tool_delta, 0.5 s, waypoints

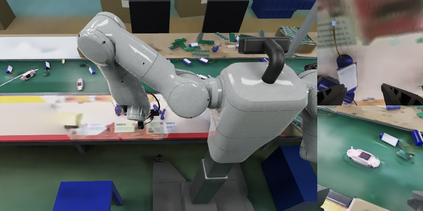R 699 738 783, -29 57 77, 93 -2 37, 79. L -61 828 611, 7 86 51, -99 1 13, 33. Camera 886, 0 78 63, 100 0 0

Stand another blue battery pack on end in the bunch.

L500487500501500501501
